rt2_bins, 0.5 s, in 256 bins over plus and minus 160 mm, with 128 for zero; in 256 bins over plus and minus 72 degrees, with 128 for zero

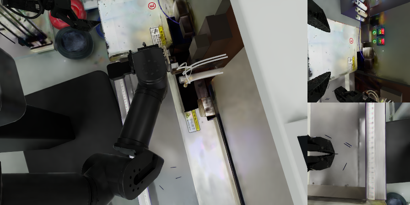R 346 -16 15, 2 -1 -100, 12 99 0, 0. L 268 219 179, 81 -14 -57, -17 -99 1, 95. Camera 280 -243 887, 6 15 -99, 94 -34 0

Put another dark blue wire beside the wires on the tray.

0 123 124 142 128 128 128 255 128 128 128 128 128 128 0
